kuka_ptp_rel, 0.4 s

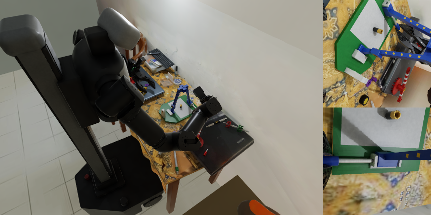R joints -37 -29 42 -80 17 13 64, 529 -92 22, 18 53 -83, 96 8 26, 14. L joints 27 22 16 -123 10 33 -72, 301 165 82, 29 -87 -41, -83 -44 33, 92. Camera -62 -707 959, 30 60 -74, 89 -45 0

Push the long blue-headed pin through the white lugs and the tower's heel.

R: PTP_REL {A1 -0.08, A2 0.71, A3 0.34, A4 -0.34, A5 0.40, A6 1.00, A7 -0.09}
R: GRIP(0.0)
